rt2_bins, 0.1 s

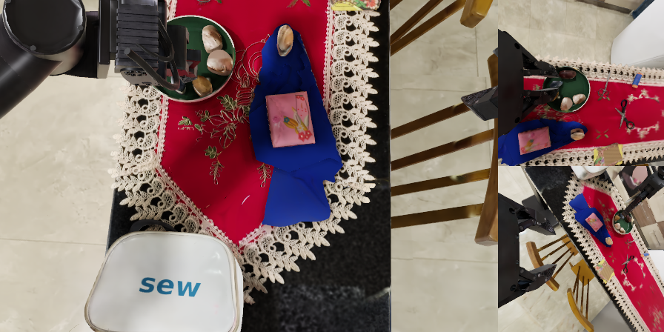R 492 -259 152, 20 27 -94, 82 -58 0, 75. L 546 154 50, 26 0 -97, 1 -100 0, 29. Camera 158 17 846, 30 3 -95, 3 -100 -2

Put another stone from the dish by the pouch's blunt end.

0 128 128 128 128 128 128 69 129 128 127 128 128 128 185
